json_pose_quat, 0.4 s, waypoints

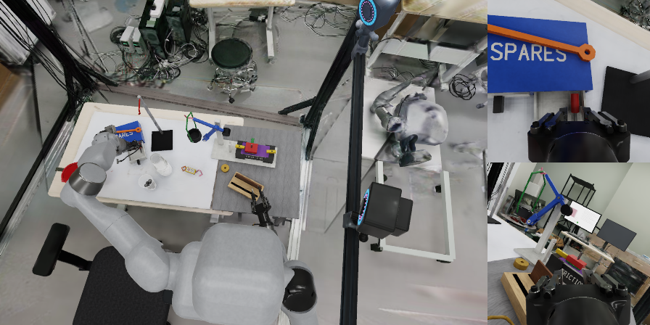R 369 -74 153, 94 33 -10, 34 -80 49, 32. L 568 590 47, 37 -5 -93, 40 -89 21, 22. Camera 62 -32 1294, 36 2 -93, 10 -99 1
{"right": {"position": [0.369, -0.074, 0.153], "rotation": [0.059, 0.674, 0.310, 0.668], "gripper": 0.032}, "left": {"position": [0.568, 0.590, 0.047], "rotation": [0.066, 0.957, 0.220, 0.178], "gripper": 0.022}}

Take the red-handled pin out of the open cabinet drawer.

{"left": {"position": [0.567, 0.589, 0.046], "rotation": [0.066, 0.957, 0.219, 0.177], "gripper": 0.000}}
